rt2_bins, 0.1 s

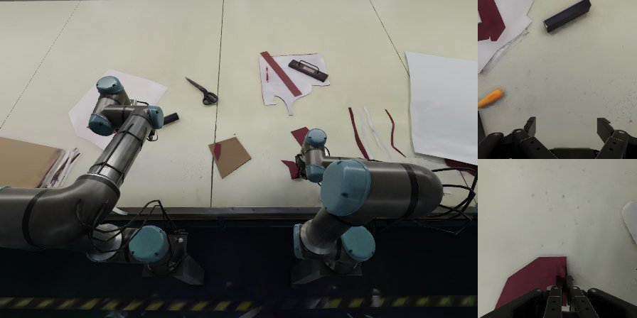R 359 -244 20, 1 0 -100, -96 -27 -1, 8. L 439 470 206, 0 0 -100, 1 -100 0, 88. Camera -196 38 1083, 52 1 -85, 0 -100 -1

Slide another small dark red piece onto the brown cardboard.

0 133 141 132 128 128 109 255 128 128 128 128 128 128 1
